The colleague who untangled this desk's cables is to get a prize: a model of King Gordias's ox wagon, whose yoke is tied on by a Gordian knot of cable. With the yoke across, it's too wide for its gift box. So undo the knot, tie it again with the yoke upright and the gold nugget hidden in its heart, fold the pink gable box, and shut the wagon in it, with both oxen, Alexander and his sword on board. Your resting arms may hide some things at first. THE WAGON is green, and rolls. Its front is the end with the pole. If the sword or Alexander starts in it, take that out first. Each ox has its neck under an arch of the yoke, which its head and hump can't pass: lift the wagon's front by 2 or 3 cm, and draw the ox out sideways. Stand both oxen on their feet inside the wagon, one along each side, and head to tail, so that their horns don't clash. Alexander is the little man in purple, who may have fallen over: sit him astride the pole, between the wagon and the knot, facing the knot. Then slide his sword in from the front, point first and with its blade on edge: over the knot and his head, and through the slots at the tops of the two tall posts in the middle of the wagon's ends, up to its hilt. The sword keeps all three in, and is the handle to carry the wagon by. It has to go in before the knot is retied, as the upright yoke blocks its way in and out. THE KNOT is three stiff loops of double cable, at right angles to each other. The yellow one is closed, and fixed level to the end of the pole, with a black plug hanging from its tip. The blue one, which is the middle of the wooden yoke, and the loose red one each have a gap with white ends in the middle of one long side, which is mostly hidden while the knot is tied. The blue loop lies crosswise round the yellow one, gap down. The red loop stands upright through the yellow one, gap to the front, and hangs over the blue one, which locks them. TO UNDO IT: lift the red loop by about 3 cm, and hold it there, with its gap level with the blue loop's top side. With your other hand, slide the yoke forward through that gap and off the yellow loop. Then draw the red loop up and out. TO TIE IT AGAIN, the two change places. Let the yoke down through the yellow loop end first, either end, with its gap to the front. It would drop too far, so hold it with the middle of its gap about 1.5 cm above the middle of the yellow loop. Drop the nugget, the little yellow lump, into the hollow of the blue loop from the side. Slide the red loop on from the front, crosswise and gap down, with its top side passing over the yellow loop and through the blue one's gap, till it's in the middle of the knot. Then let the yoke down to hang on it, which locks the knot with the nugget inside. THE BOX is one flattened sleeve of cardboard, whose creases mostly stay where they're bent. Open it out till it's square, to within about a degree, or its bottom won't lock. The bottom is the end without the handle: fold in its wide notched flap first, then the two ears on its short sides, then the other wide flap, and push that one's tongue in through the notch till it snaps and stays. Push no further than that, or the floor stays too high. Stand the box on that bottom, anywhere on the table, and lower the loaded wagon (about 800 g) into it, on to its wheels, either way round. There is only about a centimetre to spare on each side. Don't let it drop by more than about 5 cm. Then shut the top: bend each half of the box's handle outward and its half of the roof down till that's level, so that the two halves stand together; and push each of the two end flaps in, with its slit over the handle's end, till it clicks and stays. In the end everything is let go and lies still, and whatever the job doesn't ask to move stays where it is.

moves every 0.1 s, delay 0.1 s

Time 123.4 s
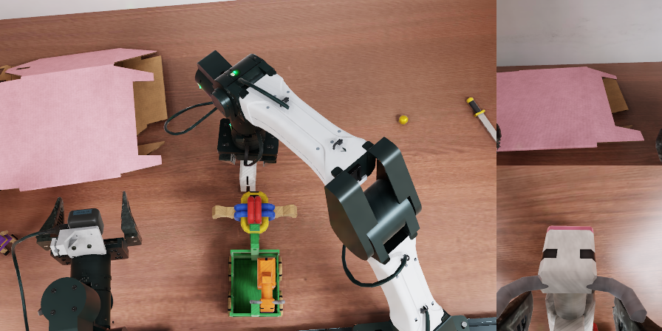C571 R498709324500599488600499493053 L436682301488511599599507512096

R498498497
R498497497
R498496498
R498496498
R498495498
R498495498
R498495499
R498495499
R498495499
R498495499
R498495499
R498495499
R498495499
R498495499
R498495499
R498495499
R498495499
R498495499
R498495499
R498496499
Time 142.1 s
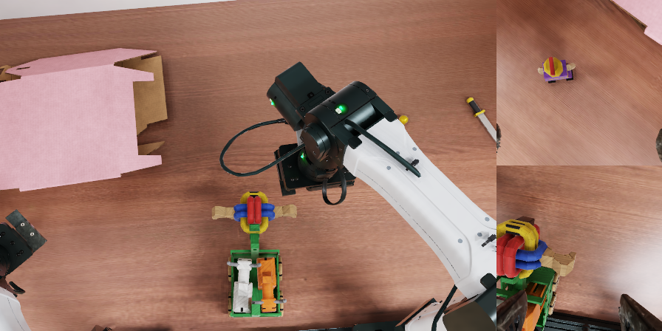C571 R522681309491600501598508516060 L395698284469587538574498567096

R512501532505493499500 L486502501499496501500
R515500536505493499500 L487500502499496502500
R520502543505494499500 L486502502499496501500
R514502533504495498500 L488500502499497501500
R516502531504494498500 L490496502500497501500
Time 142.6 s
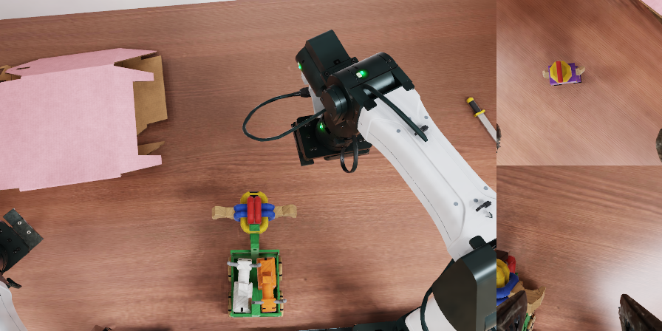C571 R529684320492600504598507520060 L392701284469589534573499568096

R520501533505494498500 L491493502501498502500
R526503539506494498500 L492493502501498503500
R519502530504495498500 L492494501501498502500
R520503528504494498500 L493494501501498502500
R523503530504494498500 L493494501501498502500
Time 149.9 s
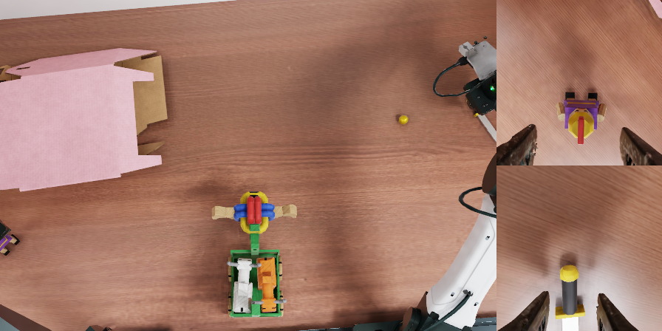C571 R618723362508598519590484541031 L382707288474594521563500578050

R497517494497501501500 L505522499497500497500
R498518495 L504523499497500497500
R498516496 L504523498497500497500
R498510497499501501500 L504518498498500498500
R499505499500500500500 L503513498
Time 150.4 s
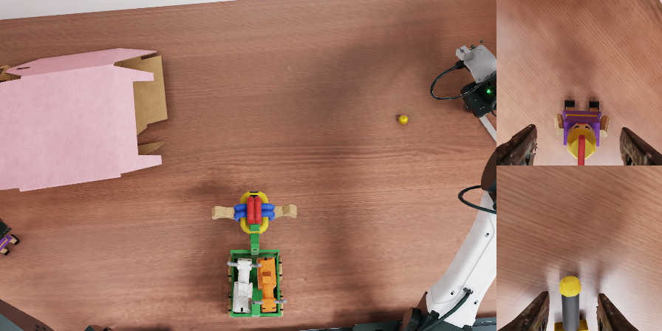C571 R618726362508598518590485541031 L380710290473594521562500578050

R499504499 L505513497498500498500
R498505498 L506513497498501498500
R498505496 L506513498498501498500
R498505496 L506513497498501497500
R498505496 L507513497498501497500
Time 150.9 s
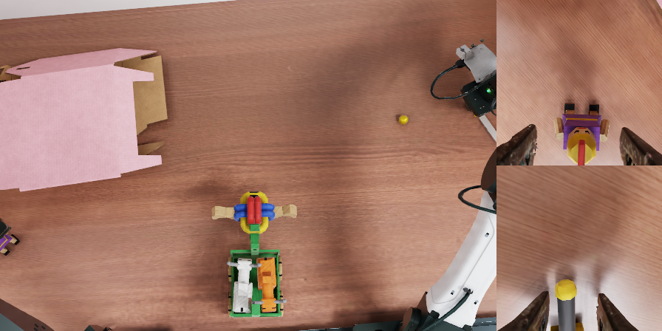C571 R618726363509598519590484541031 L380710290473594521562500578050

R498505496 L507513497498501497500
R498505496 L507513497498501497500
R498505496 L507513497498501497500
R498505496 L507513497498501497500
R498505496 L507512497498501497500
R498504496 L505509498
R498504496 L503504500
R498504496 L502503500
R498504496 L502503500
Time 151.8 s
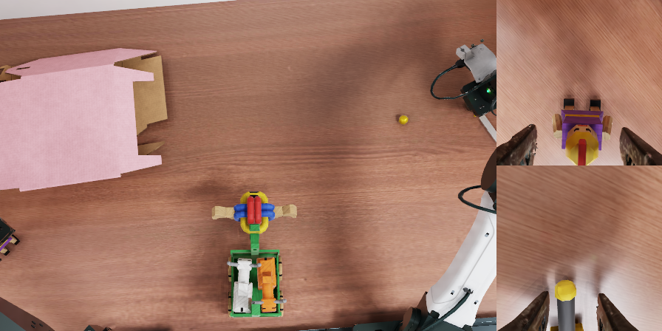C571 R619726363509598519590484541031 L381712289475595520562500578050

R498505496 L502503500
R498504496 L502503500
R498504496 L502503500
R498504496 L502502500
R498504496
R498504496
R498504496
R498504496
R498504496
R498504496
R498504496
R498504496
R498504496
R498504496
R498504496
R498504496
R498504496
R498504496
R498504496
R498504496
R498504496
R497506494498500501500
R496508493497501501500
R496508493497501501500
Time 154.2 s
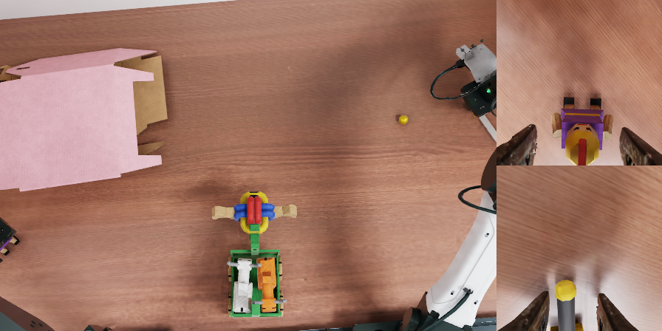C571 R619726363509598520590484541031 L381713288475595519562500578050

R496507493497501501500
R497506495
R498504496498500501500
R498504496
R498504496
R498504496
R498504496
R498504496
R498504496
R498504496
R498504497
R499504498
R499503498
R499504498
R499503498
R499504498
R499504498
R499503498
R499503498
R499503498
R499504498
R499504498
R499504498
R499503498
R499503498
R499503498
R499503498
R499503498
R500498498500500500500 L500500500500500500460
R500494498502499499500 L500500500500500500460
R501490497503499499500 L500500500500500500471
R501490497 L500500500500500500483
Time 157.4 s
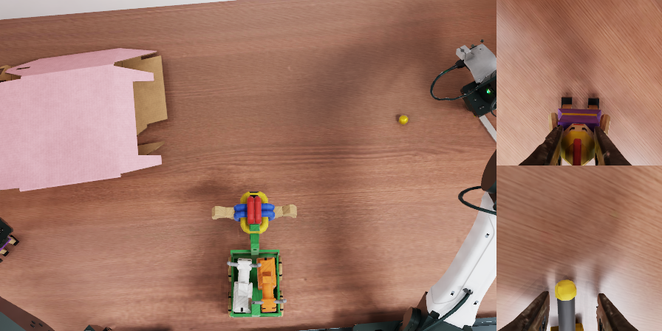C571 R618726363509597521590483540031 L381713288475595519562500578017

R501490498 L500500500500500500483
R502490499 L500500500500500500483
R502493498500500499500
R501496497
R501498497499500500500
R500501495
R499503495498501501500
R499503495
R500502495
R500502495
R500503495
R500502495
R500502495
R499502495
R499502496
R500502495
R500502495
R500502495
R499502495
R499502495
R500502495498500501470 L503485502
R499502495498500501470 L506471504
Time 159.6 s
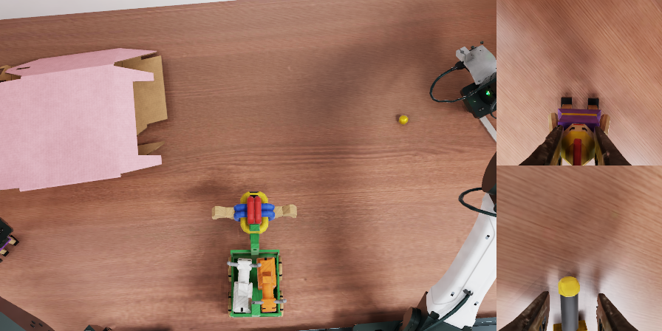C571 R617726361508598519590485541011 L381713288476595519562500578017

R503500500500500499491 L505457507501501501490
R503500500500500499491 L508453519504503505490
R503500500500500499491 L515455526505505506490
R503500500 L526463526504505504490
R503500500 L515472518503502503490
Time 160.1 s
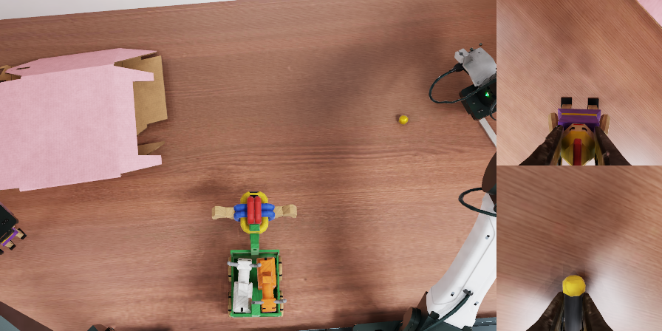C571 R617726361507598519590485541010 L392703292481597518569500572017

R503500500 L515472516504501503490
R503501500 L521470515503502503490
R503500500 L530467518504504503490
R503500500 L517470515505502504490
R504490501 L518471512505502504490
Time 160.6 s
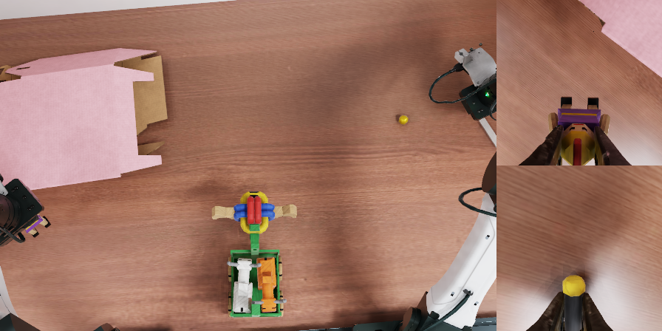C571 R617726361507598519590485541010 L402698296484597519574500567017

R504480503501501498491 L524471509503502503490
R505470505502501498491 L532468511504504503490
R507470510505500497491 L519471510505502503490
R509463516508500496491 L519471507505501503490
R510455519509500495491 L525471503504503503490
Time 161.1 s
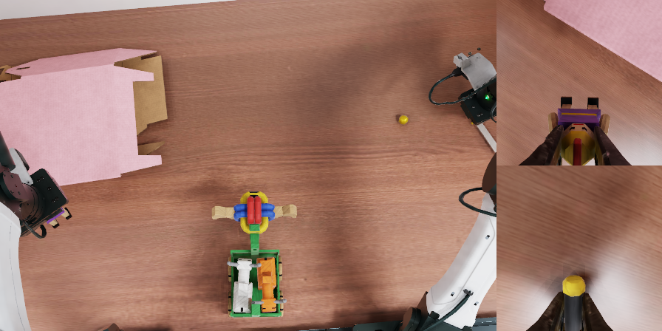C571 R616726356505599512591491541010 L414692298485597519580500560017

R511448520510500495491 L533468503504505503490
R512451523511500494491 L521472504505502503490
R511458522511500494491 L520472502505501502490
R510465520511500495491 L525472496504502502490
R509468518510500495491 L532469494505505502490
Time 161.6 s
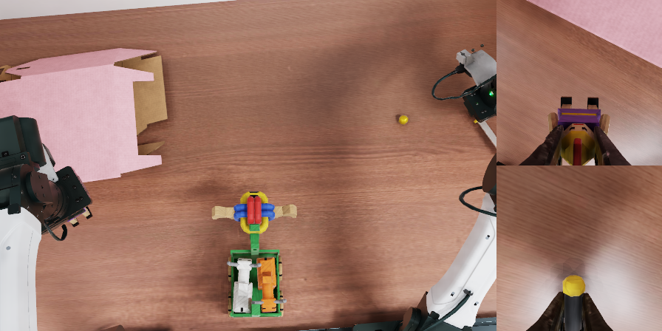C571 R616723356504599510591492541010 L426686297487597519585501553017

R509468517509500495491 L520472498506502502490
R508469516509500495491 L520473497506502502490
R509468518510500495491 L525474494504503502490
R508469517509500495491 L533471490504506502490
R508469516509500496491 L520474496506502502490
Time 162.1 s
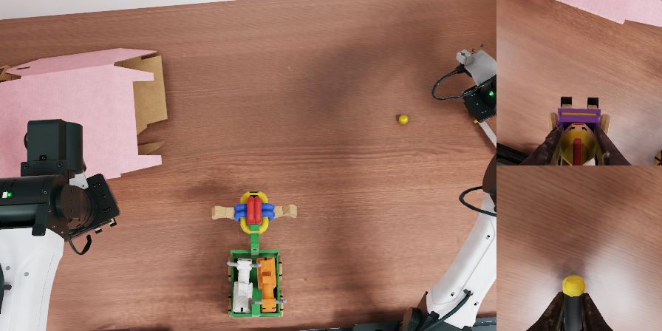C571 R616723356504599510591492541010 L441679292489598519591502541017

R508469517509500495491 L520478506506502501490
R508468517510500495491 L525480513505503501490
R508468517509500495491 L534481518504506501490
R508469516509500496491 L522485513503502501490
R508469517509500495491 L523487511503502501490
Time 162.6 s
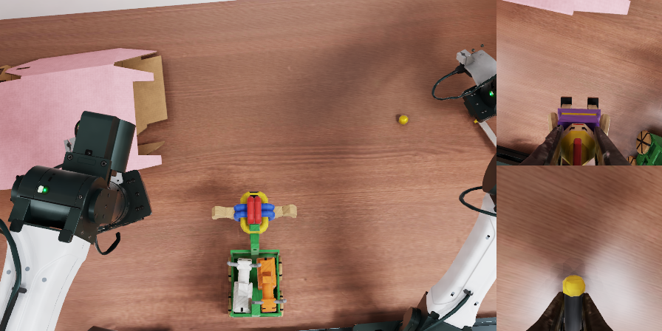C571 R616723356504599510591492541010 L451675295491597523595501532017

R508468517510500495491 L528486512503503501490
R508468517509500495491 L537485514503506501490
R508469516509500496491 L524487511503502501490
R508469517509500496491 L525488508504502501490
R508468518510500495491 L530487507504503501490
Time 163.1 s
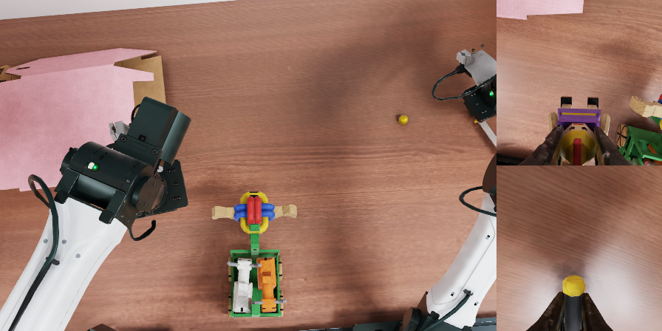C571 R616723356504599510591492541010 L464674298493597524598502522017

R508468518510500495491 L539487507504505500490
R508469517509500496491 L525489506503502500490
R508469516509500496491 L526490504503502500490
R508468517510500495491 L531489502504503500490
R508468518510500495491 L540489501504505500490
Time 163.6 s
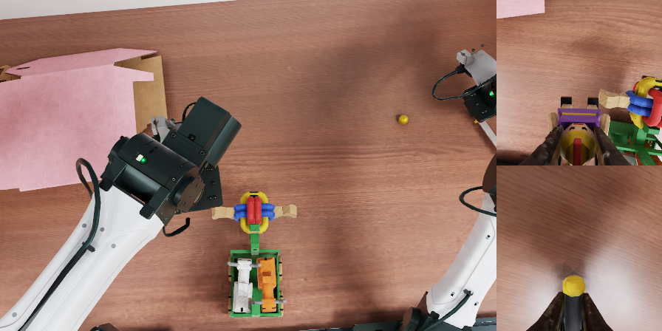C571 R616723356504599510591492541010 L477673299495597525599502513017

R508469516509500496491 L527490501504502500490
R508469517509500496491 L526491499504502500490
R508468517509500496491 L530490497504503500490
R508468518510500495491 L535491496504504500490
R508468518510500495491 L527492498503502500490
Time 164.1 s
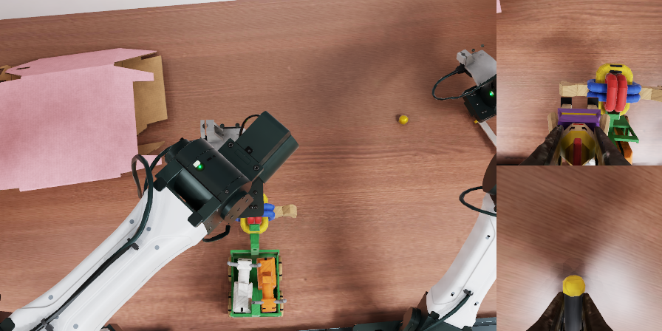C571 R616723356504599510591492541010 L492673297497596526600503502017

R508468517510500495491 L517495495503500500490
R508469517509500496491 L511497493504499500490
R507469516509500496491 L509499491504499500490
R508468517509500496491 L505502491503498500490
R508468518510500495491 L503502494503498500490
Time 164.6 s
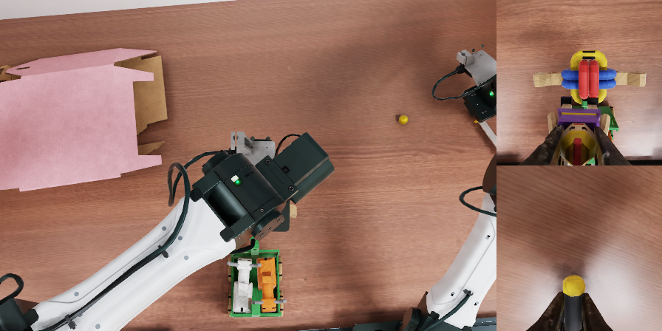C571 R616723356504599510591492541010 L499675292497596526600504498017

R508468518510500495491 L502500496503498499490
R508469517509500495491 L502498496503498499490
R508469517509500496491 L502498495503499499490
R508468517509500496491 L502498495503499499490
R508468518510500495491 L502498496503499499490
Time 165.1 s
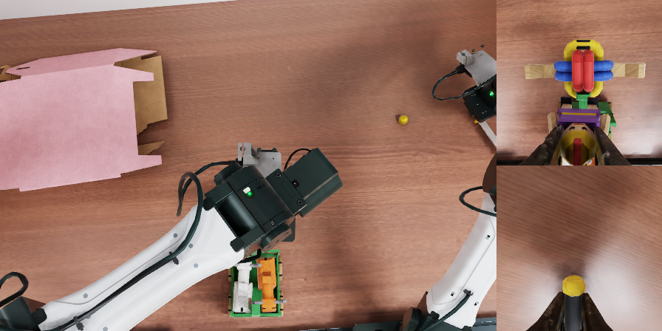C571 R616723356504599510591492541010 L501677290497597526600504497017

R508468519510500495491 L500495498504498499490
R508468517510500495491 L499494500504498499490
R508469517509500496491 L498493501504498499490
R508469517509500496491 L498493502504498498490
R508468517509500496491 L499493501504498498490
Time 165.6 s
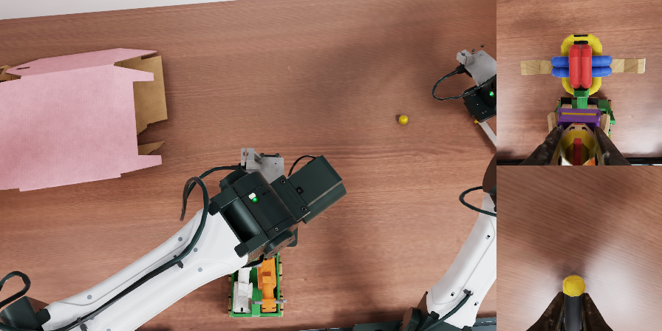C571 R616723356504599510591492541010 L502678289496596526600505497017

R508468518510500495491 L498492501503498499490
R508468519510500495491 L498491501503498499490
R508469518510500495491 L498491501503499498490
R508468517509500496491 L498491501503499498490
R508469517509500496491 L498491501503499499490
R508468518510500495491 L498491501503499499490
R508468519510500495491 L498491501503499499490
R508469517509500496491 L498491501503499499490
R500500500500500500491 L500500500500500500490
R500500500
hold
R503492506
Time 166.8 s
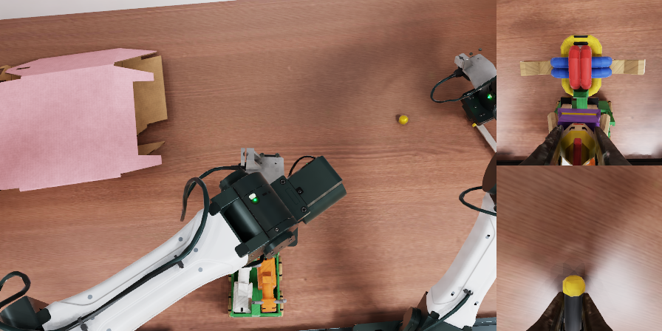C571 R615726354503600507591495542010 L502678289496596526600505497017

R504488509504500498491
R504487509504500498491
R504487509504500498491
R504487509504500498491
R504487509504500498491
R504487510504500498491
R504488509504500498491
R504488510505500498491
R504488510505500498491
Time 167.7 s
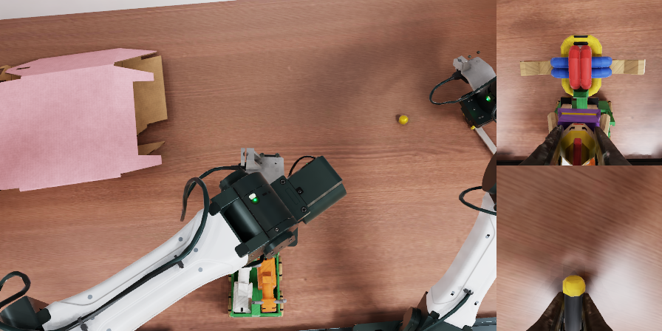C571 R615726354503600506591495542010 L502678289496596526600505497017

R504488510504500498491
R504488509504500498491
R504488510505500498491
R504488510505500498491
R504488510504500498491
R504488509504500498491
R504488510505500498491
R504488510505500498491
R504488510505500498491
R504488509504500498491
R504488509504500498491
R504488510505500498491
R504488510505500498491
R504488510504500498491
R504488509504500498491
R504488510505500498491
R504488510505500498491
R504488510505500498491
R504488509504500498491
R504488509504500498491
R504488510505500498491
R503491508503500499491
R501497502501500500491
R500500500500500500491
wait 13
R500485501501500499491 L500502494501498499490
R500470501502500499491 L500504488502496497490
R501465502503500499491 L500505488503495497490
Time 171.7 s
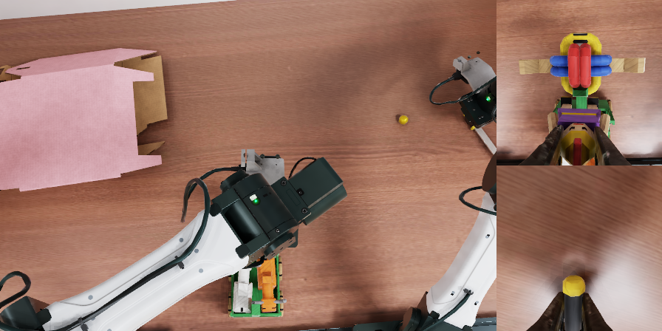C571 R614726353502600504591497542010 L502679288496596526600505498017

R503454507506500498491 L499500494503495497490
R505445511509500496491 L499498500503496498490
R506444514510500496491 L498498502503497499490
R506443514511500495491 L498498502503498499490
R506447513510500496491 L498498502503499500490
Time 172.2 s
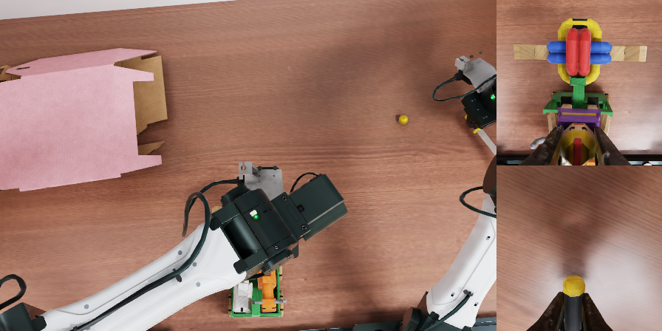C571 R613720350500600500591500542010 L502680285497596526600503501017

R505452511509500496491 L499498503
R505455512510500496491 L499498503
R505457511510500496491 L499498503
R505458510509500496491 L499498503
R505463510509500496491 L498498503
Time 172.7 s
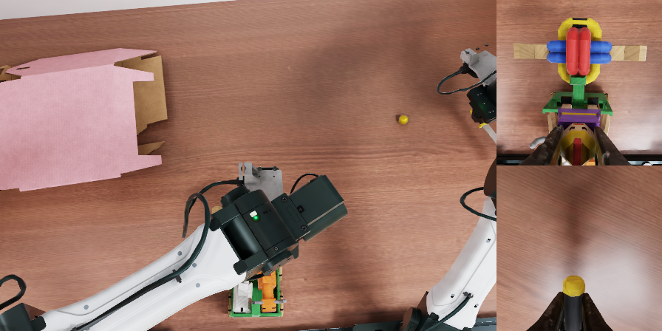C571 R613714349500600500591500542010 L502680285497596527600503501017

R505469510508500497491 L499498503
R504473509507500497491 L498499502
R504475509507500497491
R504475509507500497491
R504475509507500497491
R504475509507500497491
R504475509507500497491
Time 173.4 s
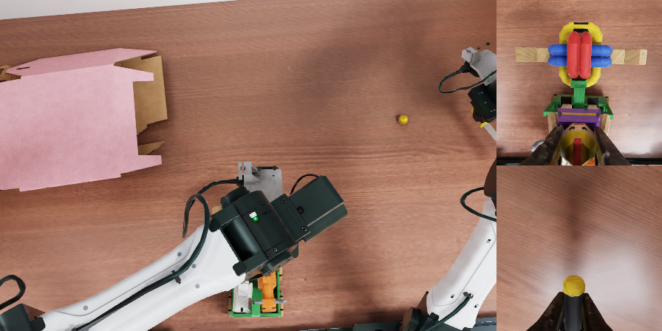C571 R613714349500600500591500542010 L502680286497596528600503501017

R504475509507500497491
R504475509507500497491
R503478508506500497491
R502487505504500498491
R501497501
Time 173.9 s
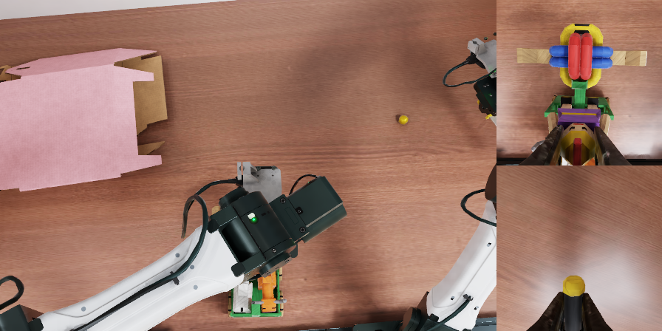C571 R614708352502600506591495541010 L502680286497596529600503502017

R500503499
R500504498
R500504499
R499504498
R499504498
R500504498
R499504498
R499504498
R500504498
R500504498 L500504500
R499504498 L500509500
R499504498 L500508499
R500504498 L500508499
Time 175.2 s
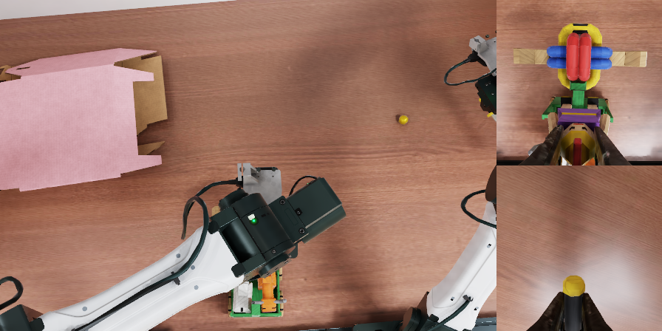C571 R614707352503600507591495541010 L502681286497596529600502502017

R499504498 L500508500
R499504498 L500509500
R499504498 L499509499
R499504498 L500508500
R499504498 L499508500
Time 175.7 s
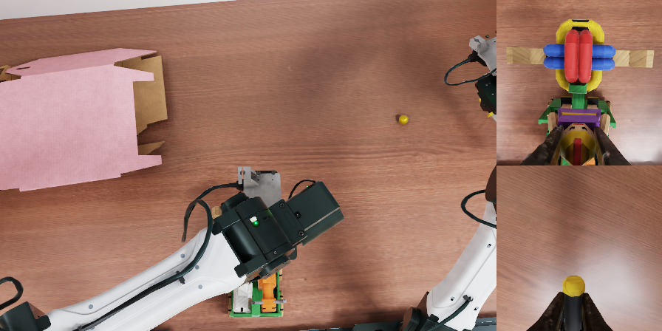C571 R614707352503600507591495541010 L502685286497596529600502502017

R500504498 L500506500
R499504498 L499504499
R499504498
R500504498
R500504498
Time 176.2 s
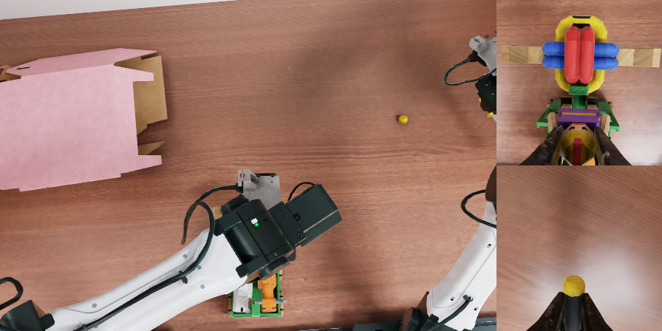C571 R614707352503600507591495541010 L502687286497596529600503502017

R499504498
R499504498
R500504498
R499504498
R500504498
R500504498
R500504498
R499504498
R499504498
R499504498 L500506500
R499504498 L500513500
R500504498 L499517499
R500504498 L498516499
R499504498 L499516498
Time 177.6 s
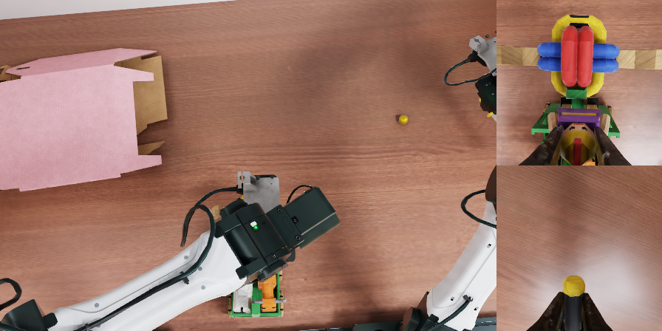C571 R614707352503600507591495541010 L502690286498595530600501502017

R499504498 L499516498
R499504498 L500519496496501502490
R499504498 L500523494495501502490
R499504498 L500525494495501502490
R499504498 L501519495495501501490
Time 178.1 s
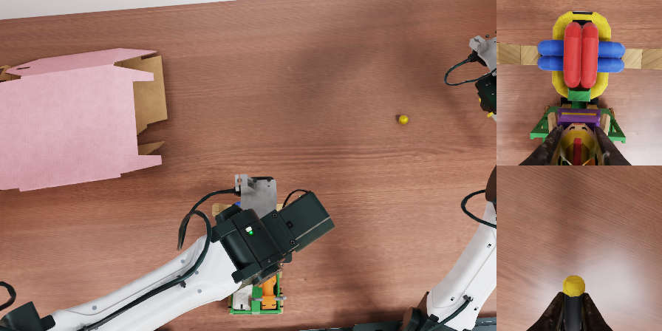C571 R614707352503600507591495541010 L501693286499595532600501502017

R499504498 L502515496496500501490
R499504498 L502511496496500501490
R500504498 L502510497497500502490
R499504498 L502509497497501502490
R499503499 L501508498497500502490
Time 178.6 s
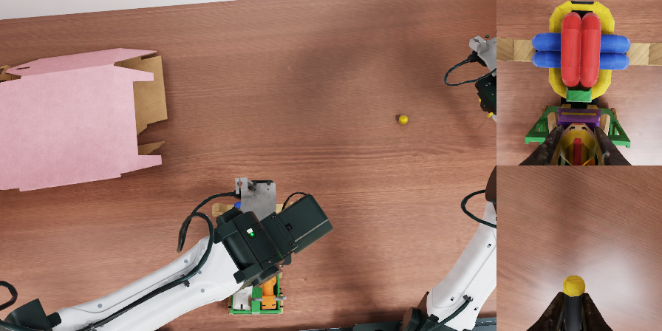C571 R614707352503600506591495541010 L501695286499595532600500502017

R500503499 L501508498497500501490
R500503499 L501508498497500501490
R500503499 L501508497497500502490
R500503499 L501507497497500502490
R500503499 L501507498497500501490
R500503499 L501507498497500501490
R500503499 L501507498497500502490
R499503499 L501507497497500502490
R499503499 L501507497497500501490
R500502499 L501507498497500501490
L501507498497500501490
L502507497497500501490
L502507497497501501490
L501507497497500501490
L501507497497500501490
L501506497497500501490
L501506498497500501490
L502506498497500501490
L502506497497501501490
L502506497497501501490
L501505498
L500502499499500500490
L500500500500500500490
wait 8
L501500500500500500515
L501500500500500500515
L500500500500500500512
hold
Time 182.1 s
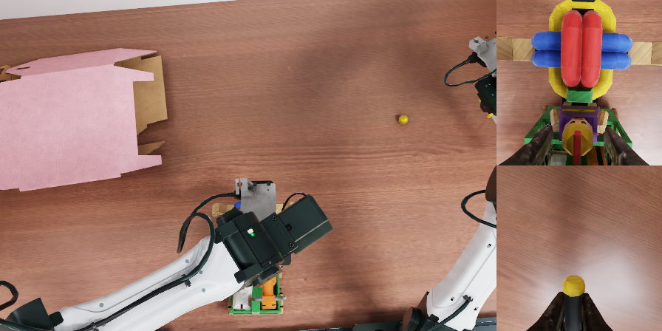C571 R614707351503600506591495541010 L501696286499595532600501502031

hold
hold
L501485500501500499500
L501470500
L503465502502500497500
L507462505502500497500
